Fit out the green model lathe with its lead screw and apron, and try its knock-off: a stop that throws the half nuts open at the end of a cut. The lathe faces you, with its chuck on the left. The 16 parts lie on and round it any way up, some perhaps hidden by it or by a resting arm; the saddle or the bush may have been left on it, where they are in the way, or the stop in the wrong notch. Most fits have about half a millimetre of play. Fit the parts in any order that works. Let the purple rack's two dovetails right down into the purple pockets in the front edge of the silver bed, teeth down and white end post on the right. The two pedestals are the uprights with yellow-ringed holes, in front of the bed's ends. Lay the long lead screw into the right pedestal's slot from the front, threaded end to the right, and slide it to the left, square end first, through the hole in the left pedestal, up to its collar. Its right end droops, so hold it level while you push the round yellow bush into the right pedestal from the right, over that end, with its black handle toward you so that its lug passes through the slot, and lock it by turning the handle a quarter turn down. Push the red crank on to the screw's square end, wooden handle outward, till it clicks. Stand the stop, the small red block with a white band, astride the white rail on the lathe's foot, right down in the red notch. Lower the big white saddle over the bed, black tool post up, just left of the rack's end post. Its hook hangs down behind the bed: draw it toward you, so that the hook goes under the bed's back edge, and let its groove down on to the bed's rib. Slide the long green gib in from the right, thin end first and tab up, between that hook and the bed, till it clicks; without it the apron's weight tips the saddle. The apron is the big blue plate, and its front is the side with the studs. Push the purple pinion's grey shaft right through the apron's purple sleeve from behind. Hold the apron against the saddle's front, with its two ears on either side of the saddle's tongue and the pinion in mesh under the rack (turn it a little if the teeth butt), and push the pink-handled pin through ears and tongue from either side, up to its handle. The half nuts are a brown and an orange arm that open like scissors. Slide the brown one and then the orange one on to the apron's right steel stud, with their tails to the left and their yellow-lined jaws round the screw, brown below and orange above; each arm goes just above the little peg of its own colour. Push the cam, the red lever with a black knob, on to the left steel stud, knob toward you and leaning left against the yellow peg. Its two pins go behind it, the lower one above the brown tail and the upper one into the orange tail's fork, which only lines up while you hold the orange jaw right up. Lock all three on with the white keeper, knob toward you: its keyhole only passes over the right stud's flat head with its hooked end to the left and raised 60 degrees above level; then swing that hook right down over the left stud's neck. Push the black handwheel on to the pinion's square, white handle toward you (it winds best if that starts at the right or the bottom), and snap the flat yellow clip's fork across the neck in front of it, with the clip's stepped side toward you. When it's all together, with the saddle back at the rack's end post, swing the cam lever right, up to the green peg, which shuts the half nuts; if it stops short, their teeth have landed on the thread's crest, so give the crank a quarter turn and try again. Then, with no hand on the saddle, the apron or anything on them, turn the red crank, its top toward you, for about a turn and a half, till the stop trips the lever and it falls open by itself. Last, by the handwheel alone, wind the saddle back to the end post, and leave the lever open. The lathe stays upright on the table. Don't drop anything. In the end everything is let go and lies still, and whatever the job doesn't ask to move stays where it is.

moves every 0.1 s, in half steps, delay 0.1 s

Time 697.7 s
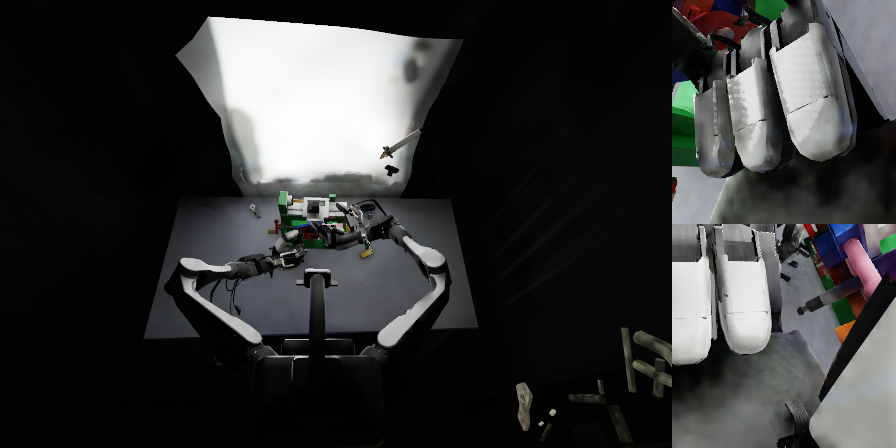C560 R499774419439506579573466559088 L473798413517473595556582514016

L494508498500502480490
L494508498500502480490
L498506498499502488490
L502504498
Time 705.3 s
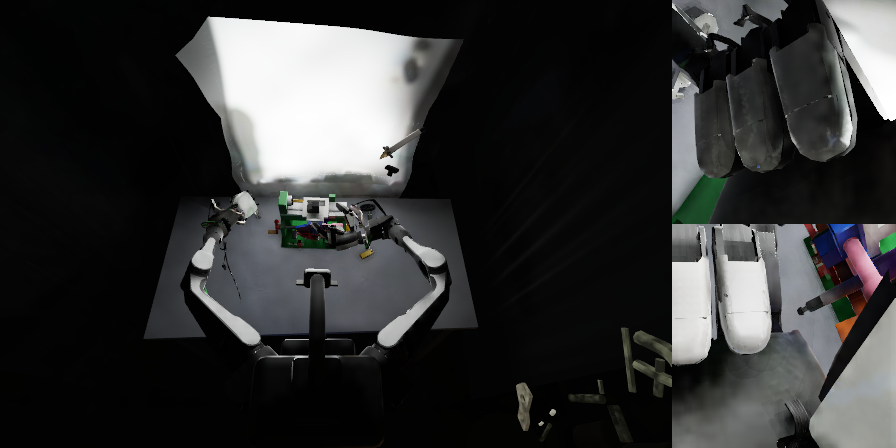C560 R499774419439506579573466559089 L407816449499600505556496583025

L506494521496476474500
L515494519494476471500
L515492519496478472500
L519490520498478474500
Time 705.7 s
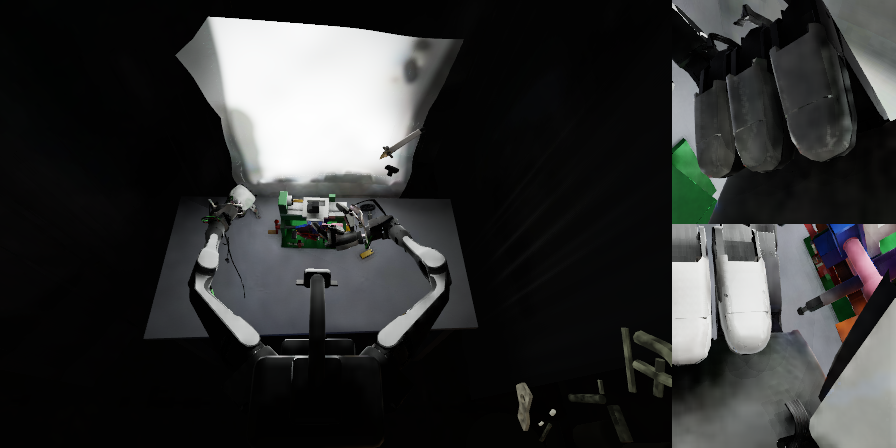C560 R499774419439506579573466559089 L410815452519598503539490591025

L517492515498482478500
L517494511498486480500
L513502507497490486500
L512506505497492488500
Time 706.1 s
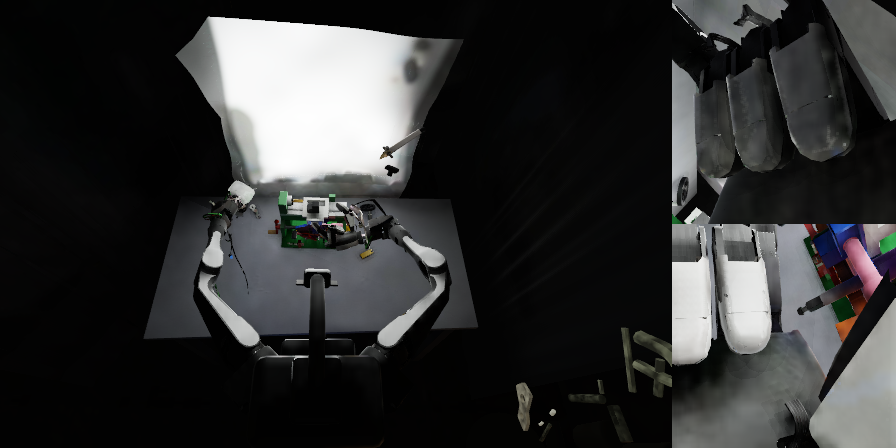C560 R499774419439506579573466559089 L413814454533594503527487595025

L514508503497492488500
L514508501497492488500
L512508501497492488500
L506504500498496494500
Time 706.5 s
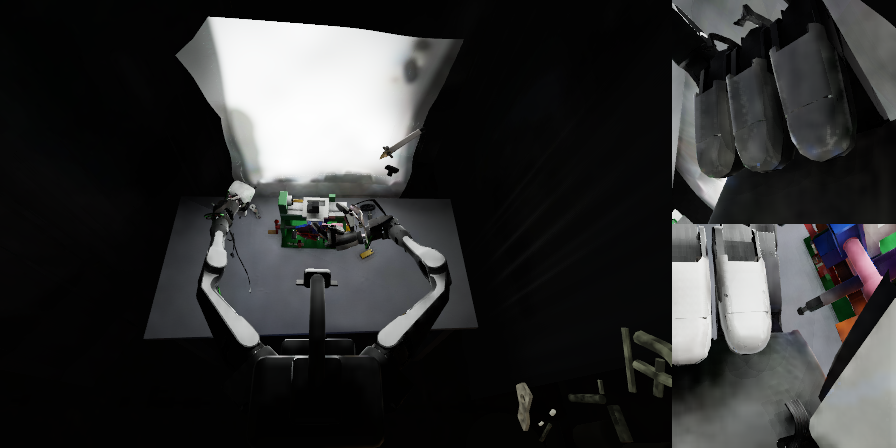C560 R499774419439506579573466559089 L415815454541591503521487597025

hold
hold
hold
L514512497
L526520496
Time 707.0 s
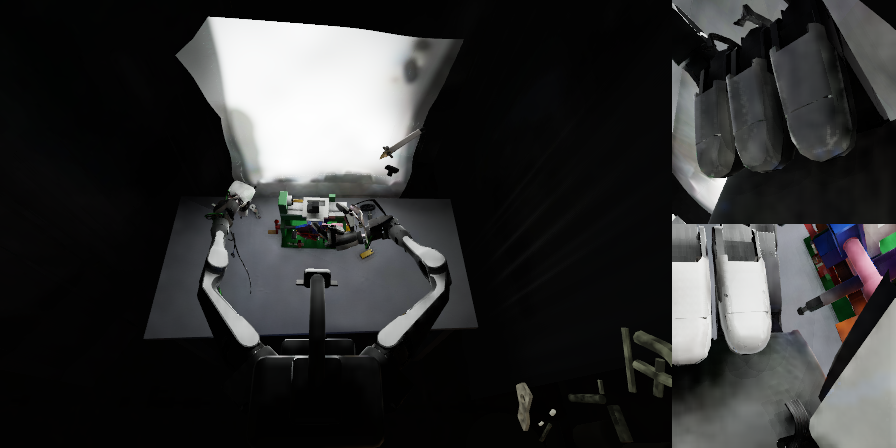C560 R499774419439506579573466559089 L415815455541591505519486597025

L537526493
L531520494
L525518494
L518514495
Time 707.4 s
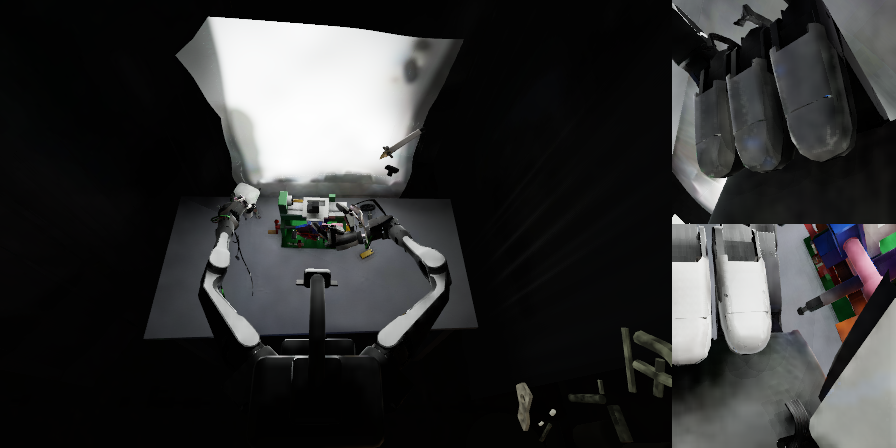C560 R499774419439506579573466559089 L421819454542591504520486597025

L516514495
L516512495
L516512495
L518512495
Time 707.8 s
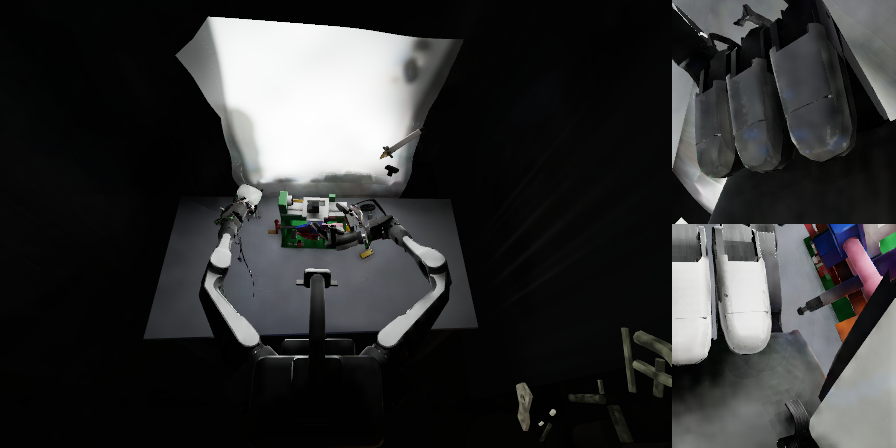C560 R499774419439506579573466559089 L423820453542591504520486597025

L518512497
L512510497
L508506497
L502502498
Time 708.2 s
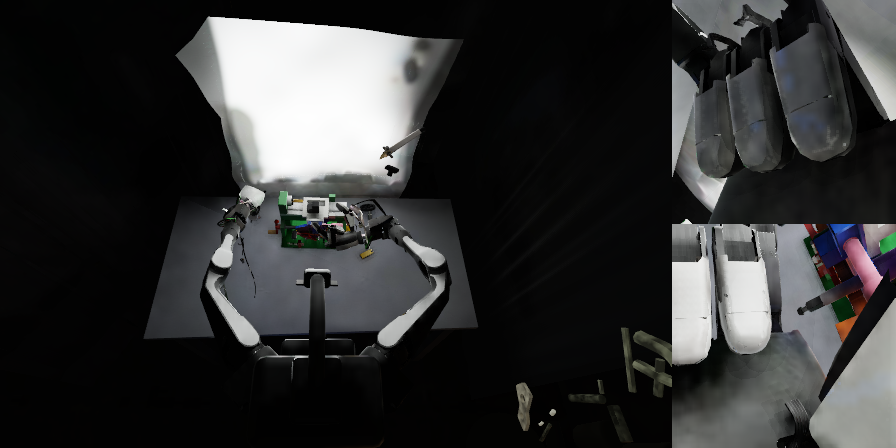C560 R499774419439506579573466559089 L425822453542591504520487597025

hold
hold
hold
L500500500498500500473
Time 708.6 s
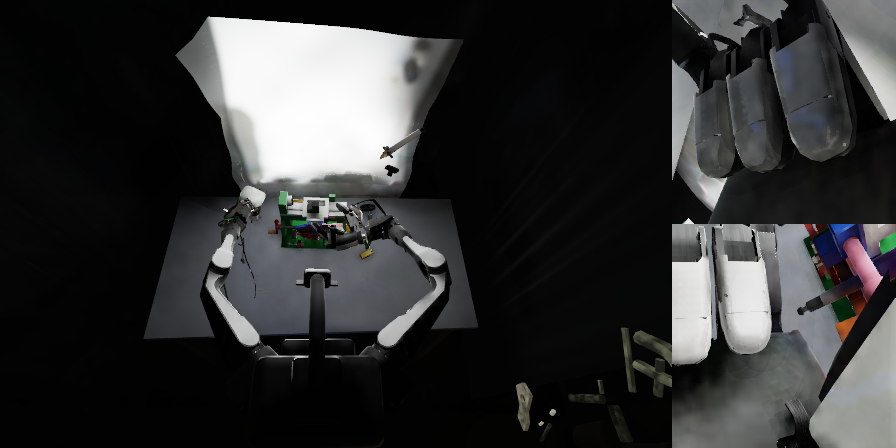C560 R499774419439506579573466559089 L425822453542591504520487597025

L500500500498500500473
L498500502500500502484
L498500500500500500493
L502500500500500500493
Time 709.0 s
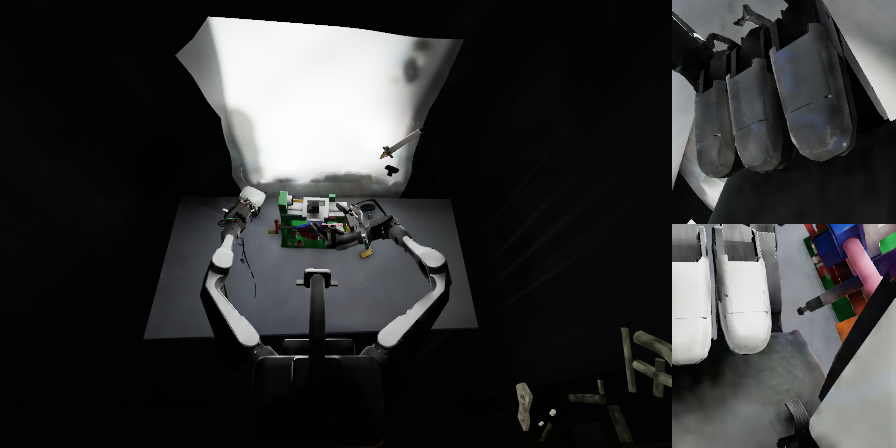C560 R499774419439506579573466559089 L425822453542591503520488597011

L502500500500500500493
hold
hold
hold
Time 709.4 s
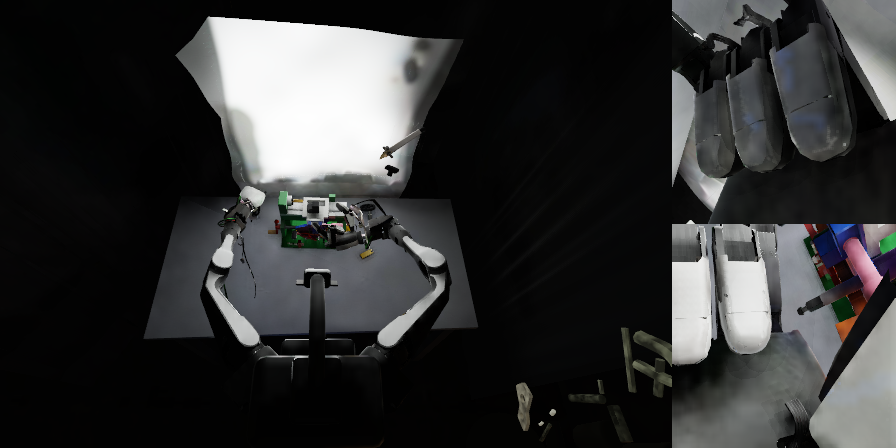C560 R499774419439506579573466559089 L425822453541591503520488597011

hold
R523488512510506495500 L500480500
R546474526519510489500 L498462502
R560468533521514488500 L498452504
R566466533523516488500 L490460499500500506493
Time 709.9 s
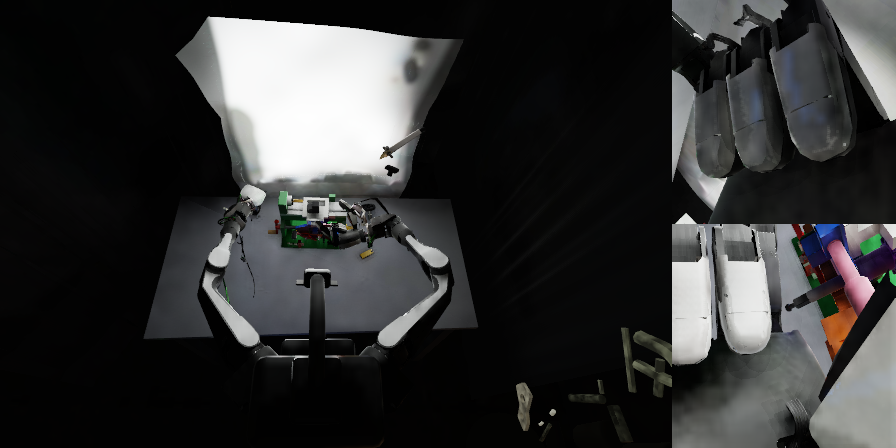C560 R505771422443502582574458552089 L425817453541591503520488597011

R570468530525516486500 L485474491497502514493
R560472523521512488500 L489482489497502516493
R563472521521514488500 L489492487496504522493
R567472517525514486500 L487500483492504525493
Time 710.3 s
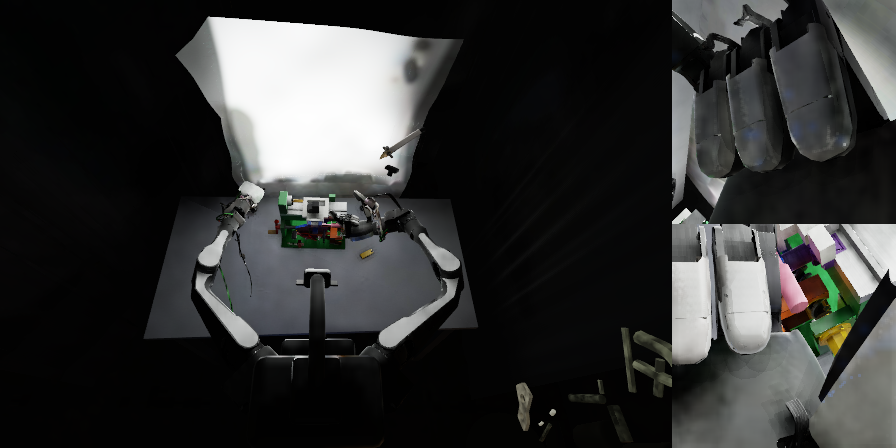C560 R517765427450493587574444538089 L422814451529596500523492597011

R557476513521512488500 L489504485492504519493
R561478511521512486500 L487502485492506521493
R567476509525512482500 L481502480492508529493
R550482506517510487500 L487500485494506522493
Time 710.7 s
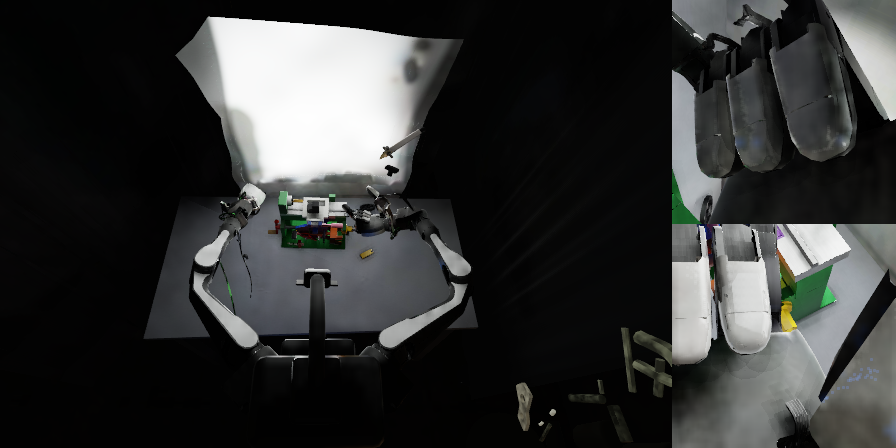C560 R528761429455484588569431522089 L418815448511599494528502596011

R556482504521512486500 L491498483492506521493
R560482499528510478500 L486496479490510529493
R565486495528510474500 L486494475485512533493
R567484495530510474500 L488494475486512531493
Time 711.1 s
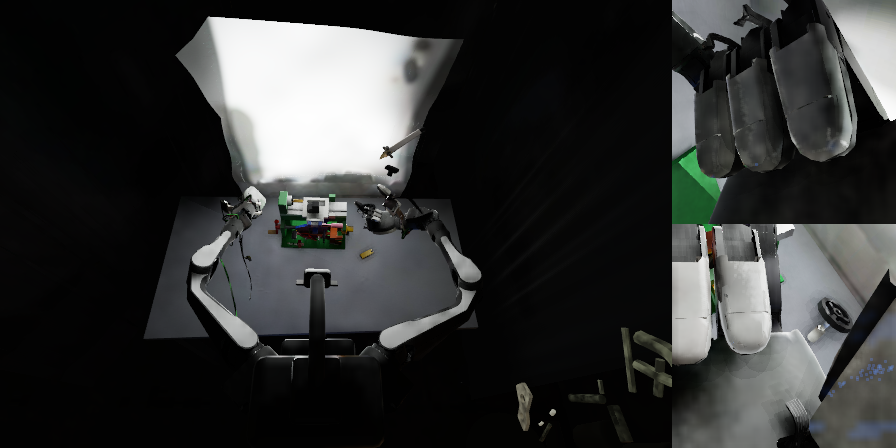C560 R539758429458475587560420506089 L415814444488599489533515593011

R559492489530506472500 L492490475486512529493
R551496484528504472500 L488486475487516533493
R543502483526502472500 L490486475488514531493
R540506481524500470500 L490484475486516531493
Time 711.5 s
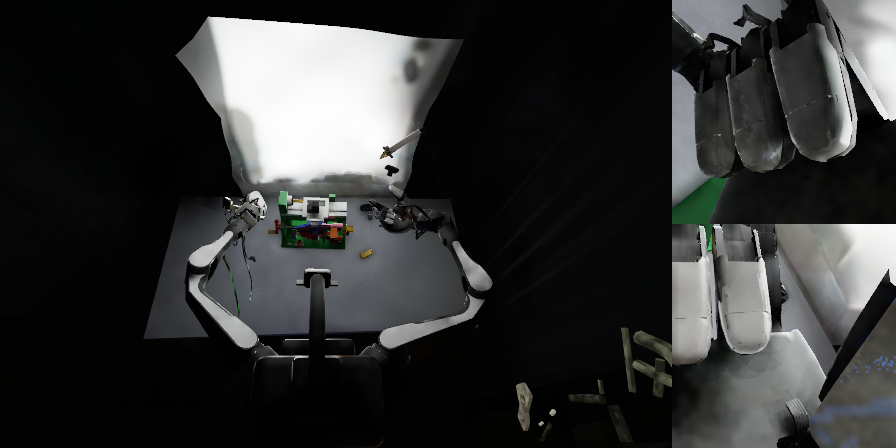C560 R548757427454465581543411486089 L412812440465592482536531588011

R532512478524498470500 L494482477486518531493
R526512478525496468500 L496480478486518529493
R520518477521494468500 L498478480486520529493
R516518477520490470500 L498478480486520529493
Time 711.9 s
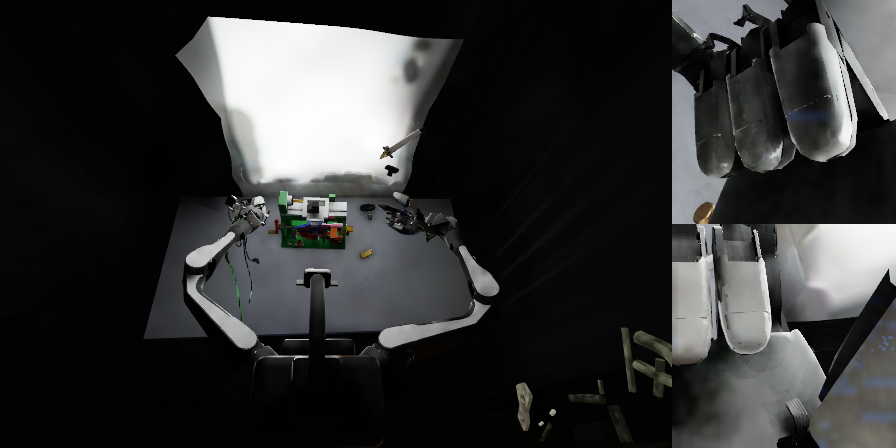C560 R553760423442464573523407472089 L410808436442579481539548579011

R512522477520490470500 L500478480486520529493
R510528477519488467500 L500476480486520529493
R506530476519486467500 L501474482486520527493
R504530476518486469500 L503474484484522527493
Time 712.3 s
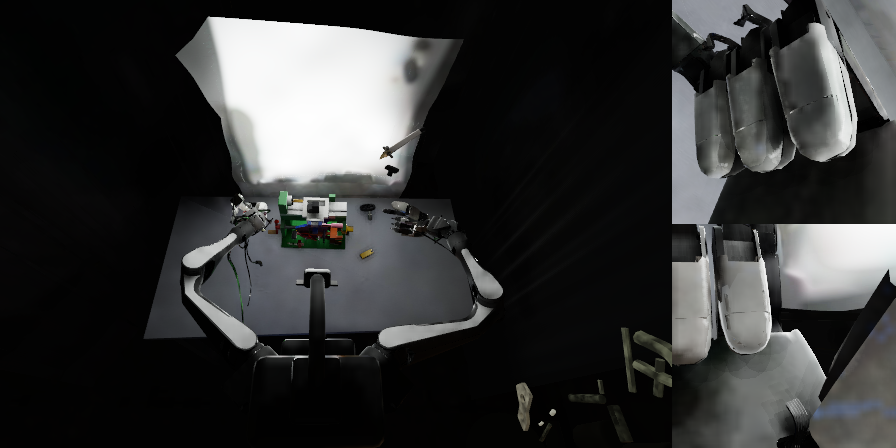C560 R555765418428468562505409460089 L410803432425563483538563567011

R502532478514486471500 L503476486484520525493
R499528482512488475500 L505480486488516519493
R499522486510490481500 L505484490491514515493
R499518488507492485500 L505488492491514513493
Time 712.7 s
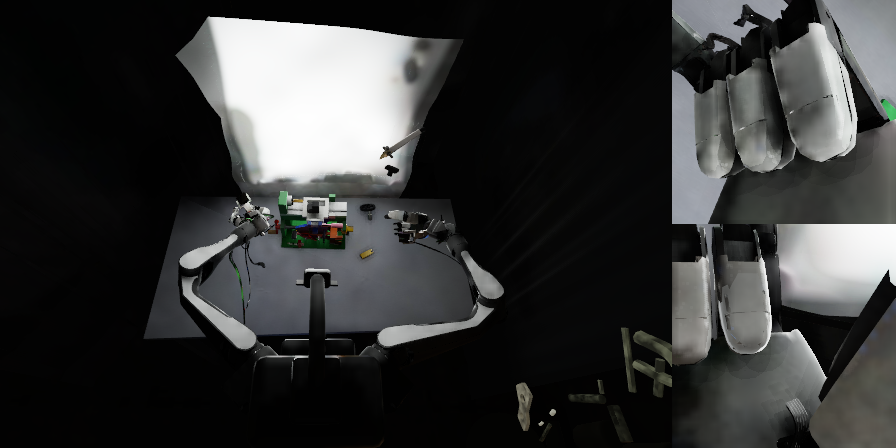C560 R555770414418477552493413451089 L411799430414550489536575556011

R499516488507492487500 L503490492493510510493
R499514490505492488500 L503490492495508508493
R499514492505494490500 L504490494495508508493
R499512492505494490500 L504492496493508510493
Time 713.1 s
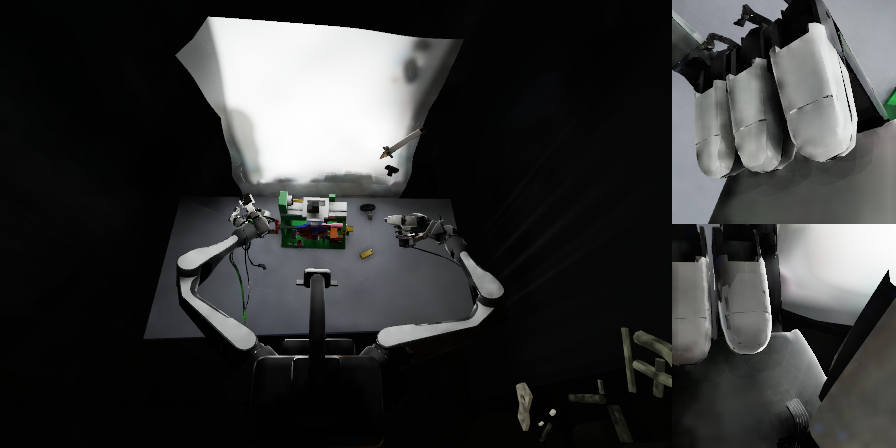C560 R555773413413482547489416447089 L411798429410543493534579550011

R499512492503494490500 L502492496495506508493
R500508494502496494500 L502496496
L504498498
hold
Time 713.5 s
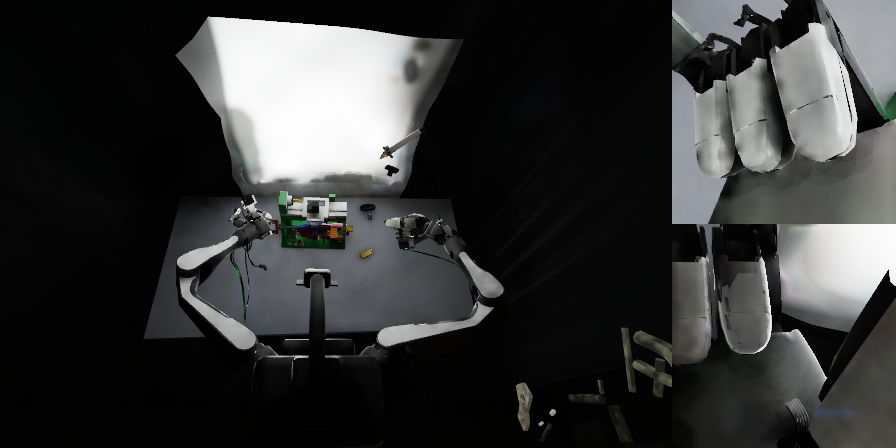C560 R555775412412484544487417445089 L412797429409540494533581548011

hold
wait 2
R497518492505490486500 L504490496493512511493
R491534483512482475500 L511482493486522521493
R490540479514478473500 L515482485482524523493
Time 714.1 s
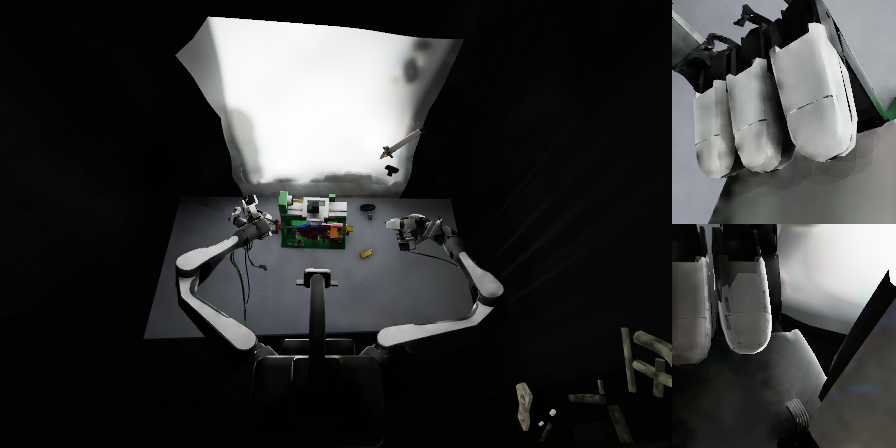C560 R555778410408491538483421441089 L412795428405533500530586542011

R490542477512478473500 L519484483482526523493
R489542481512478473500 L522488482482526523493
R489540481514476473500 L522492480480526521493
R487540481512474475500 L524494480480526521493
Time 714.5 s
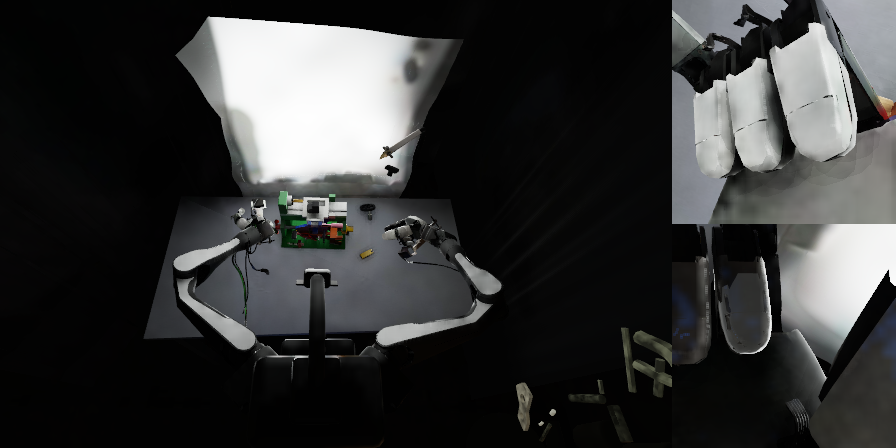C560 R554786406403509522478432430089 L416792426403517516521595525011

R487542483512474475500 L526496478480526519493
R487542485514474475500 L530500474480526519493
R485542485514474475500 L532502472480526519493
R483540485512474477500 L534504471480528519493
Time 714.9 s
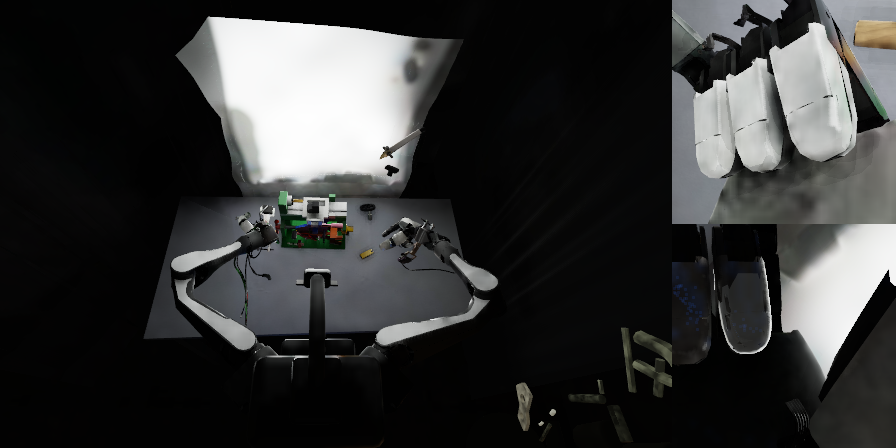C560 R553794403404526506480444420089 L422791422406507533511599509011

R483540487514472477500 L537506469481530517493
R481538488514472477500 L545512465479530516493
R479538488514472479500 L549516462479530516493
R479536490514472481500 L557520458481530515493
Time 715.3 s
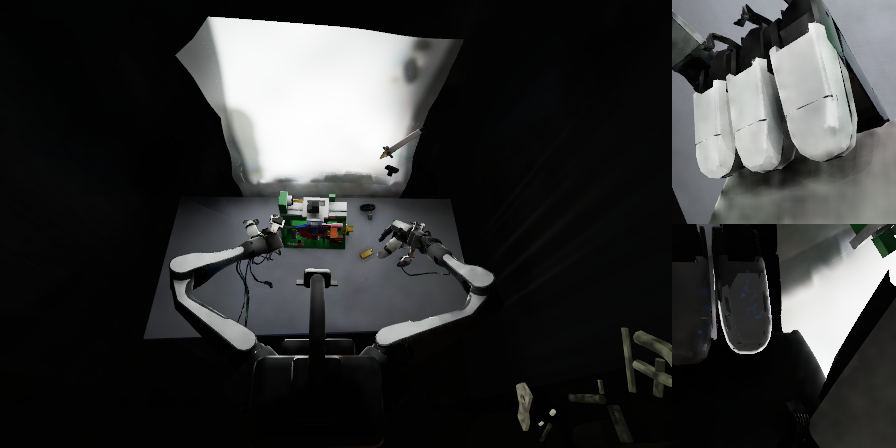C560 R551802400410543491487455412089 L429792416414502551499600494011

R477532492513472483500 L566524455481530513493
R482522495511480491500 L551520466485522507493
R482520495509484493500 L549522468488518505493
R484522497511480489500 L553524462488520505493
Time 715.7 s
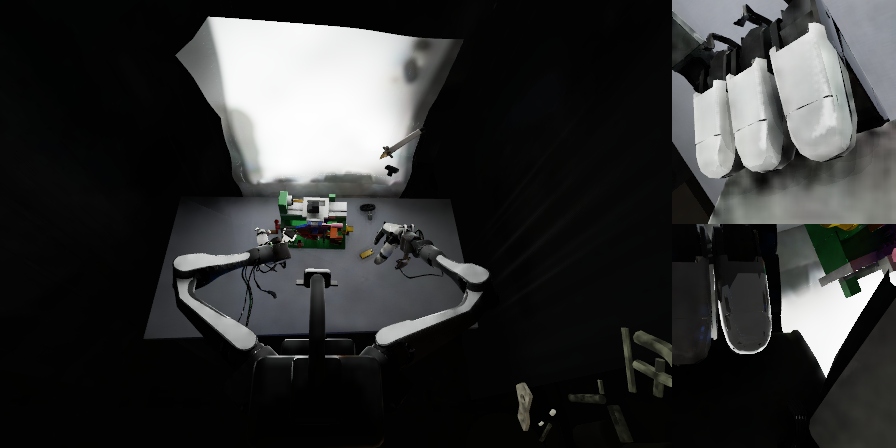C560 R548807399417553482497463407089 L439796410423502564491599485011

R482522499511480489500 L560528455485524507493
R476520498511480491500 L566530453488524505493
R476520496511480491500 L566530453490520505493
R474520498513480491500 L566530453490520503493
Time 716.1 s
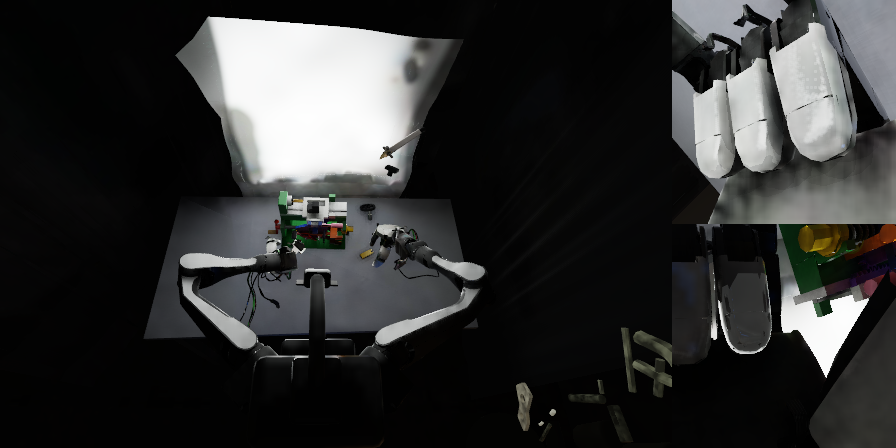C560 R545811399425561476507471405089 L450800402433504574484597480011

R482514497506486494500 L547520468492514501493
R478512498506486494500 L550518474496514502493
R478514500511484491500 L560518477500516504493
R472514502513482493500 L574522472498520504493
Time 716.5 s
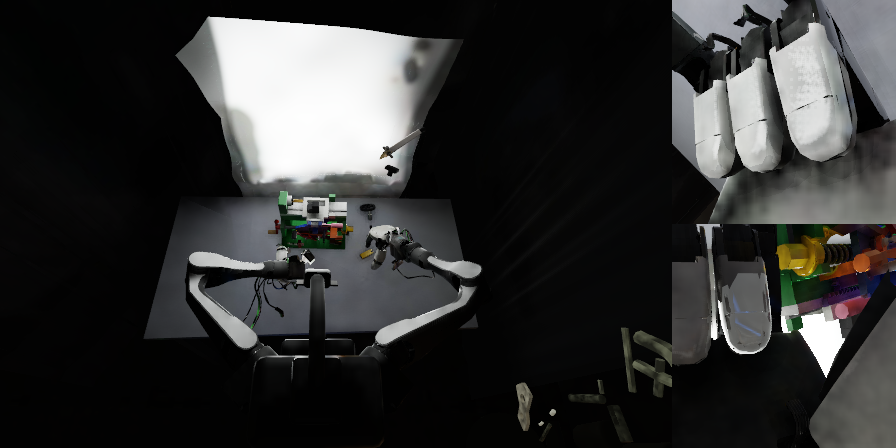C560 R543814399433569472517477404089 L459803397440504580479596480011

R474510498508488499500 L554518476496514502493
R474510500508486497500 L555508494506510500493
R472512500513482493500 L563502509514510503493
R470512502513482493500 L575504512514512503493
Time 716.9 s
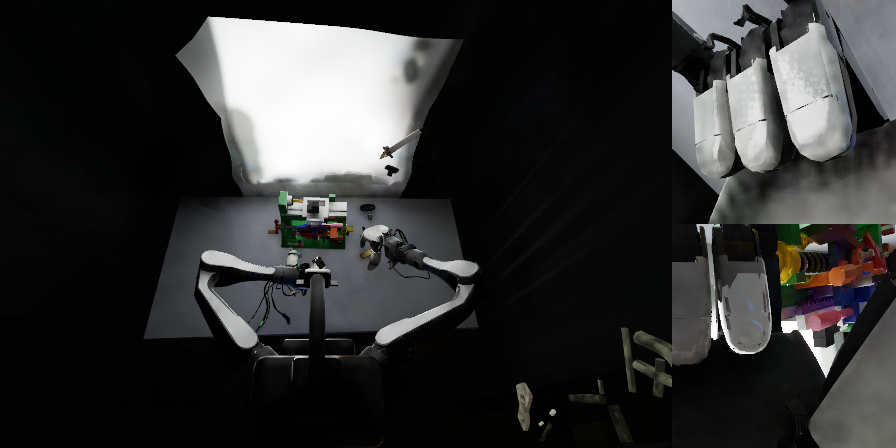C560 R538816400439574471526484405089 L470805396447499585476596486011

R474508500508488499500 L556506504508508501493
R478506498506488498500 L542502505508504501493
R480504502508490499500 L535498509510504501493
R480504502508492499500 L537494511510504501493
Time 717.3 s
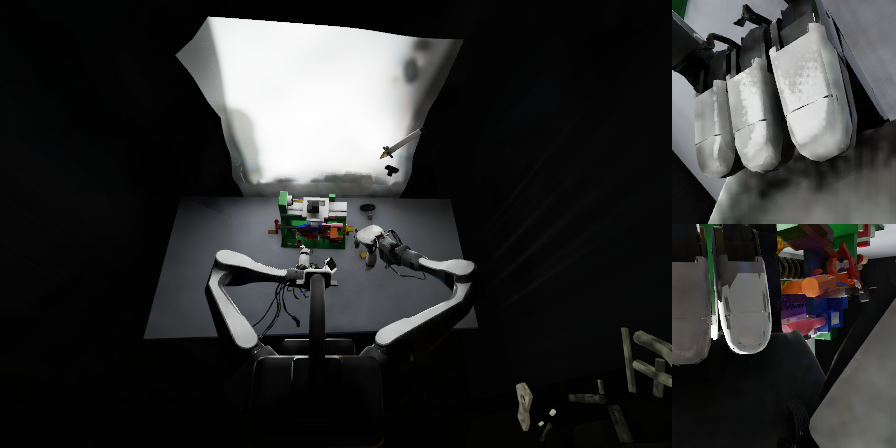C560 R534817400443577470534489407089 L480804398451493587475597494011

R482502501506492498500 L532498506506502500493
R484504499504492500500 L526498506506500500493
R486502501502494500500 L520498506506500500493
R490502501502496498500 L518498503504502500493
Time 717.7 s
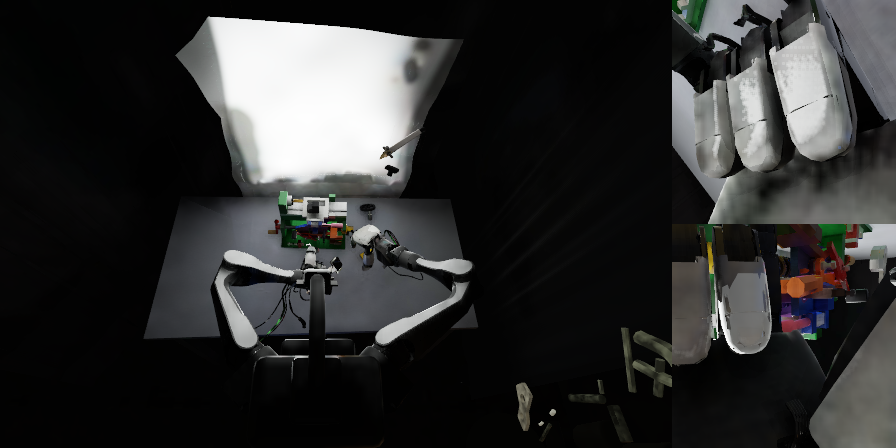C560 R531817400445578470539492408089 L485803399452489587475597499011

R490502501502496498500 L516498503504502498493
R490500501504496500500 L516498505
R490502501 L516498505504500500493
R494502502 L512500503
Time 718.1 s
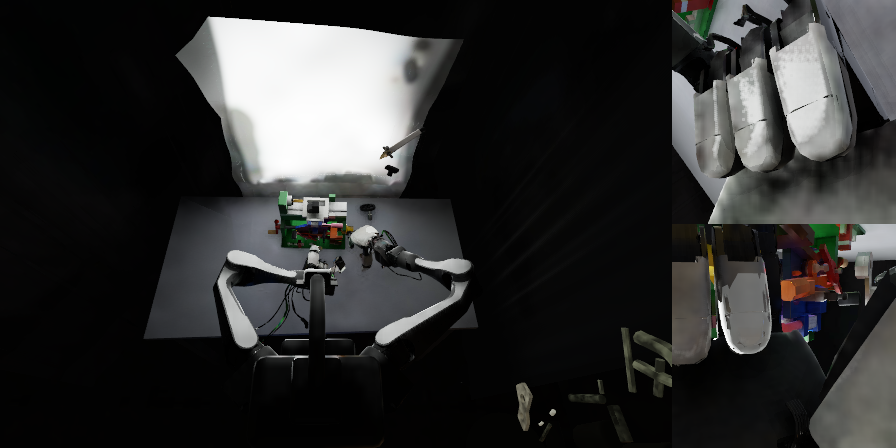C560 R530818400447579470541493409089 L487803400453487587475597501011

R496500502 L508500501
hold
hold
hold
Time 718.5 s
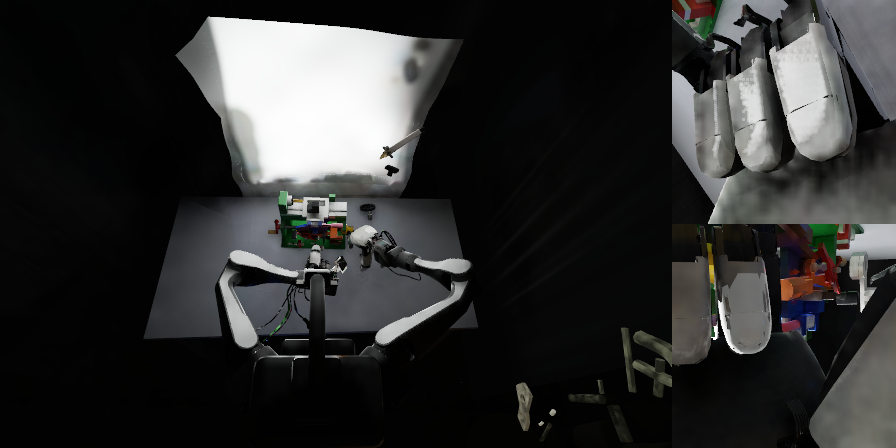C560 R530818400447579470541493409089 L488803400453486587475597502011

hold
L497502510
L497502516500502498493
L494500520
L495500514
L493500513
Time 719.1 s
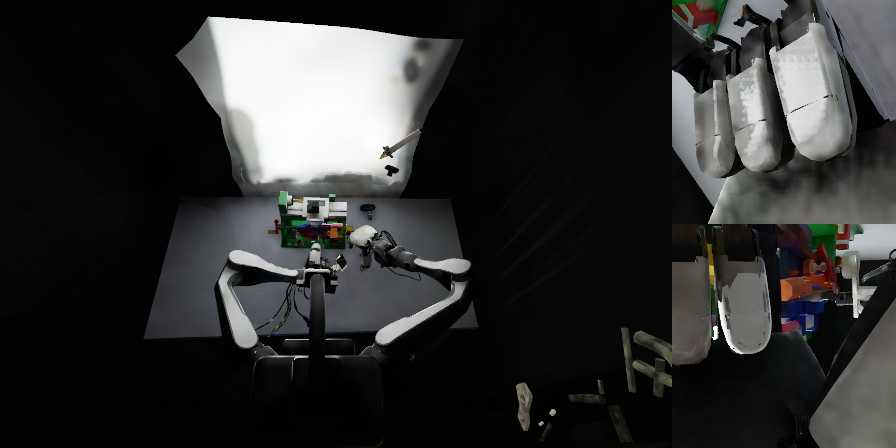C560 R530818400447579470541493409089 L488803402454486588476597502011

L495502516502500500493
L495500518
L495500516
L497500510
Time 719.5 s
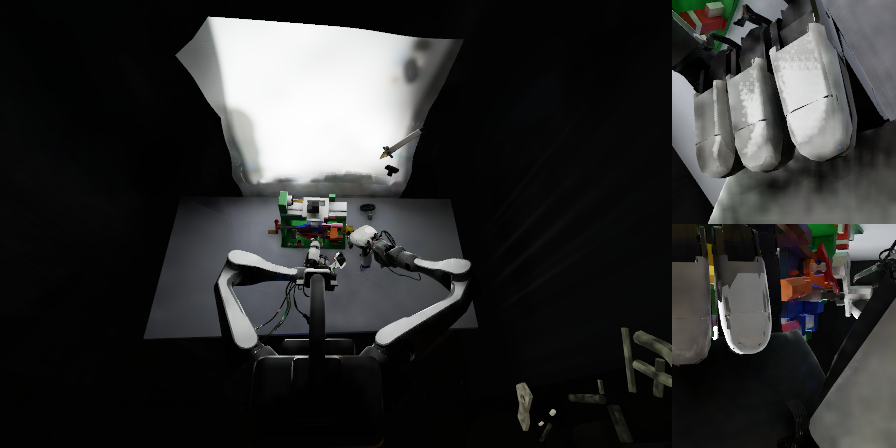C560 R530818400447579470541493409089 L487803405454486588475597503011

L498500506
hold
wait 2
L498502506
L497504510502502500493
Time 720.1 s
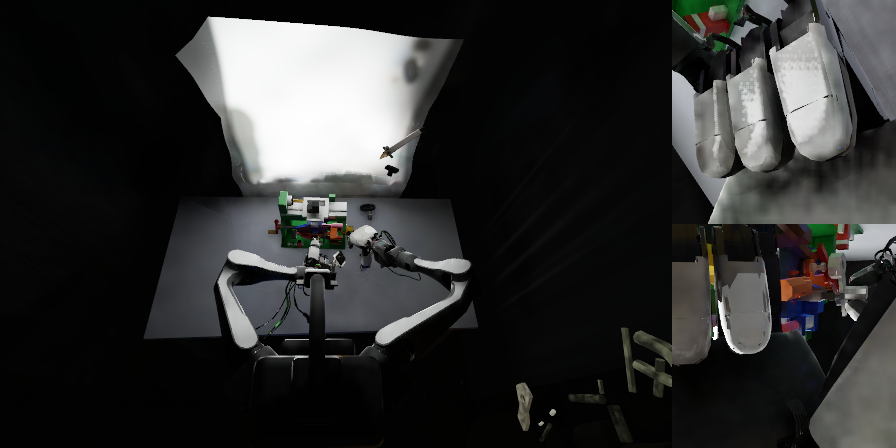C560 R530818400447579470541493409089 L487803406454486588475597503011

L497502508
L500500506
hold
hold
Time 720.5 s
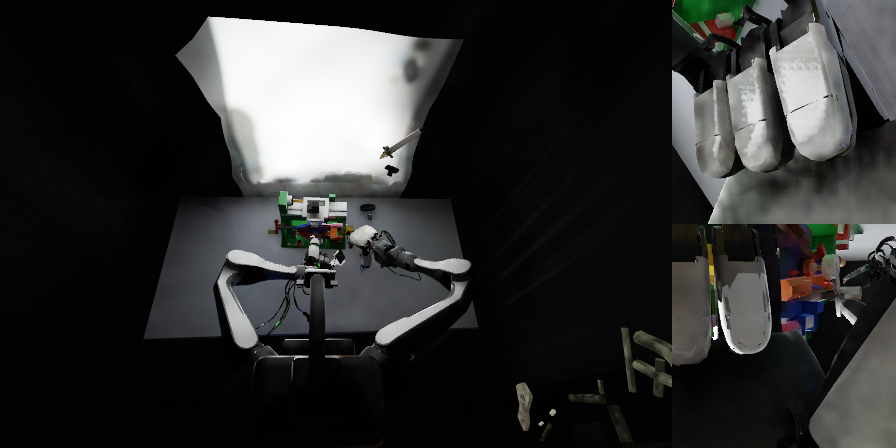C560 R530818400447579470541493409089 L487803407454484588475597504011

L498502500
L498502502
L500502502
L502502502
hold
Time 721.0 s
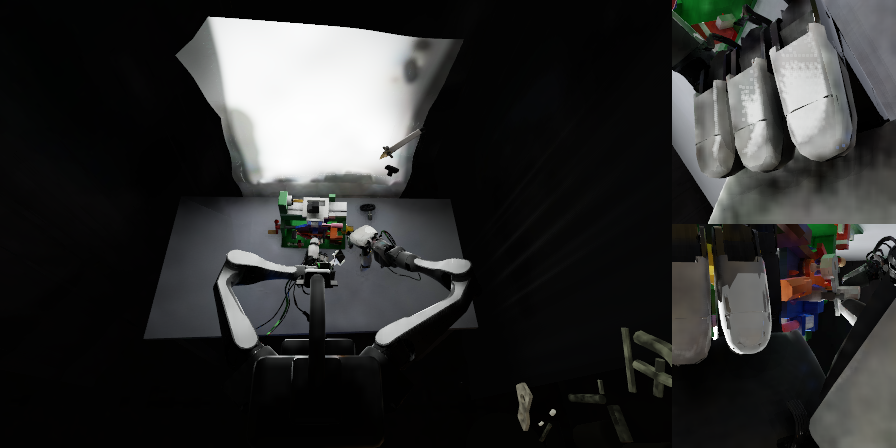C560 R530818400447579470541493409089 L487803408454484588476597505011

hold
L504500502
L504500506
L502500504
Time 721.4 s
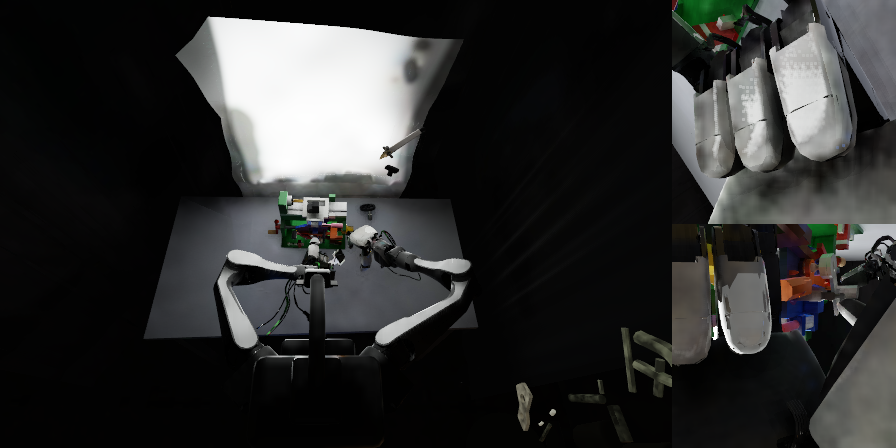C560 R530818400447579470541493409089 L487803408454484588475597505011

hold
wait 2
L500500504
L498498506
L500496506
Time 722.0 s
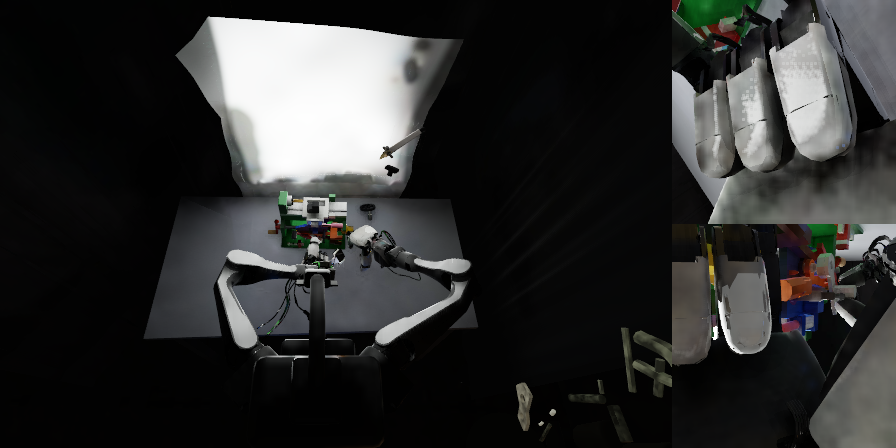C560 R530818400447579470541493409089 L487803409455484588475597504011

L502496502500500504493
L500498502500500502493
L498500500500500498493
L498502500498500494493
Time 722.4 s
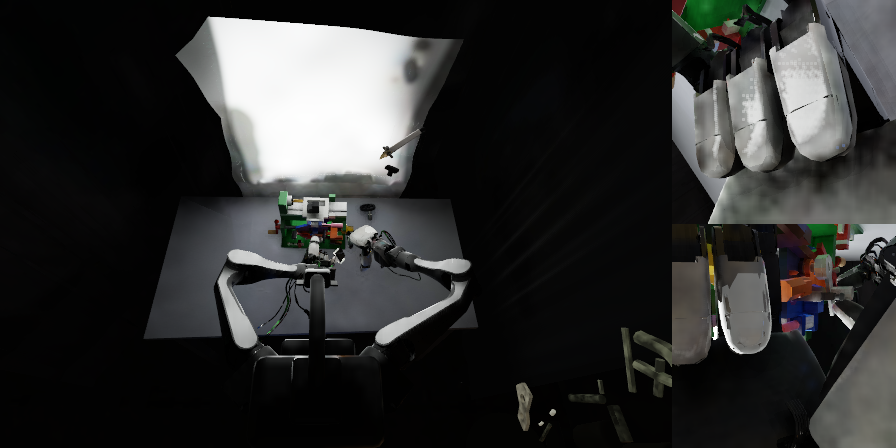C560 R530818400447579470541493409089 L487803409455484588475597504011

L496504500499500490493
L494502500501500490493
L494502500501500490493
L496502502500500494493
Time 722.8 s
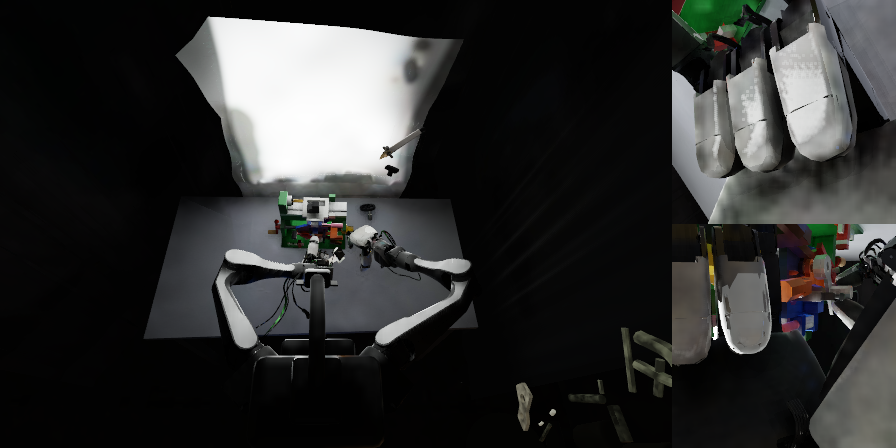C560 R530818400447579470541493409089 L487803409454488588482598504011

hold
L500500502
L500498504502500504493
L502496502501500508493
L504496502501500512493
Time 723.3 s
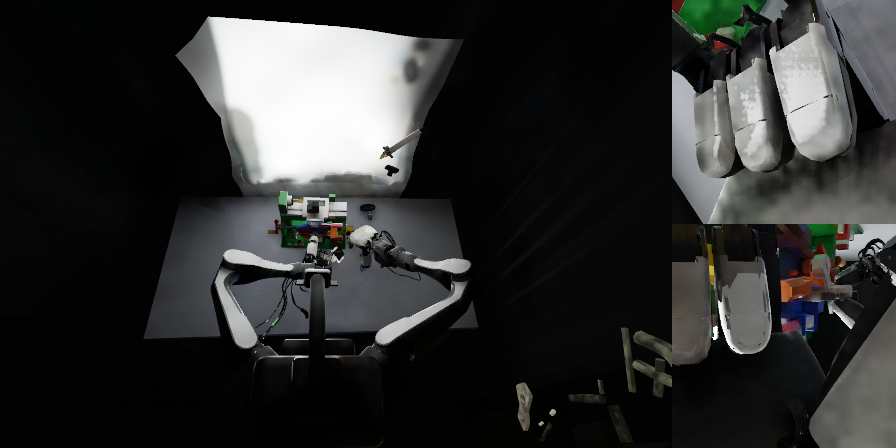C560 R530818400447579470541493409089 L487803410454487588481598504011

L504496500501500510493
L502498500501500508493
L500500500500500500493
L498502498498500496493
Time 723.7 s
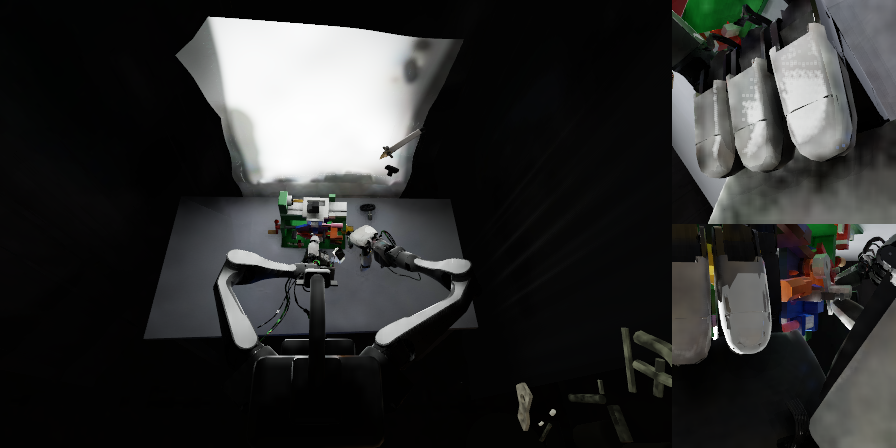C560 R530818400447579470541493409089 L487803410455485588476597504011

L498502504
L497500512
L497498512500500498493
L497498510
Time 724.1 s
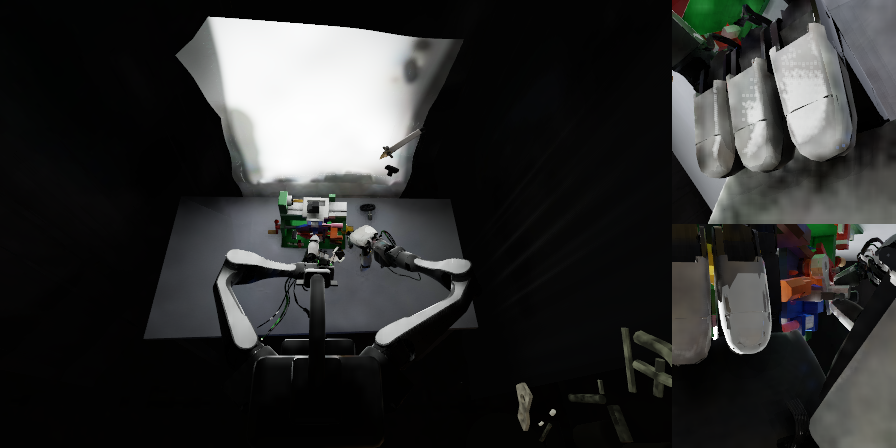C560 R530818400447579470541493409089 L487803411455486588477597504011

L498500506
L498500504
hold
hold
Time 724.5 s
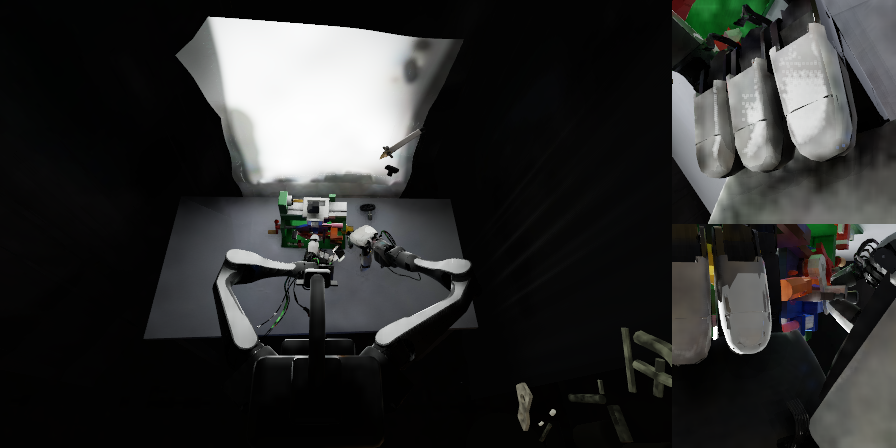C560 R530818400447579470541493409089 L487803411454487588478597504011

hold
L496504500501500492493
L494506500499500484493
L494504500500500480493
L494502500500500480493
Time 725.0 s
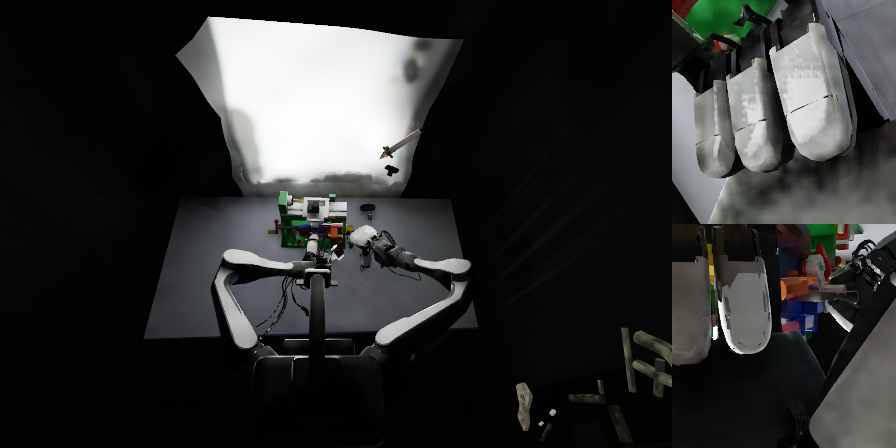C560 R530818400447579470541493409089 L486804411453491588487599504011

L494502500500502480493
L494502500502502478493
L494504500502500478493
L494504500500500480493
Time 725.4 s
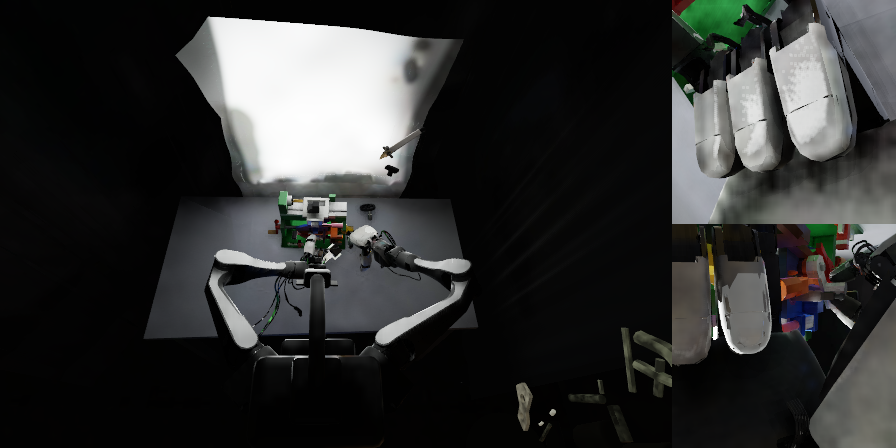C560 R530818400447579470541493409089 L485805411452497588502600504011

L494504500500500480493
L494504500500500478493
L496502500501502488493
hold
